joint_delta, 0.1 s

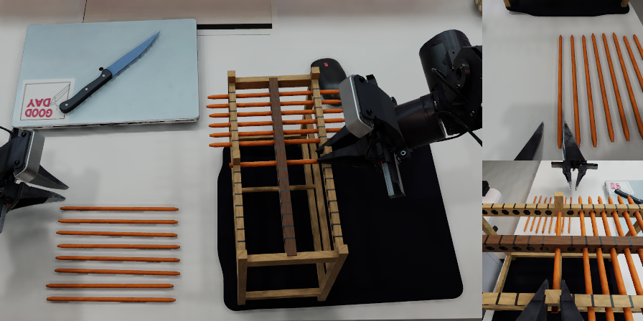R joints 2 108 95 -72 -59 -85, 360 -135 201, -2 86 -51, 100 1 -1, 12. L joints 13 132 100 -77 51 116, 398 261 54, -4 -80 -59, -100 4 2, 18. Camera 0 2 830, 49 -3 -87, -6 -100 1

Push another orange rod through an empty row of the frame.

R500500500500500500488 L517535508492492539501
